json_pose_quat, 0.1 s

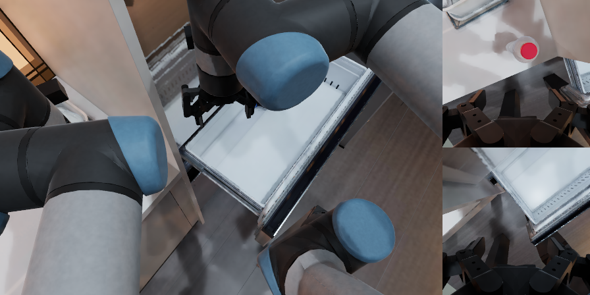R 325 -244 588, -5 2 -100, -64 -77 1, 85. L 461 -8 566, 0 0 -100, -38 -92 0, 85. Camera 146 -20 1057, 28 -33 -90, -78 -62 -2
{"right": {"position": [0.325, -0.244, 0.588], "rotation": [0.003, -0.939, 0.342, 0.026], "gripper": 0.085}, "left": {"position": [0.461, -0.008, 0.566], "rotation": [0.001, 0.981, -0.194, 0.000], "gripper": 0.085}}

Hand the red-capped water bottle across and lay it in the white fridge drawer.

{"left": {"position": [0.475, -0.034, 0.556], "rotation": [0.000, 0.982, -0.191, -0.001]}}
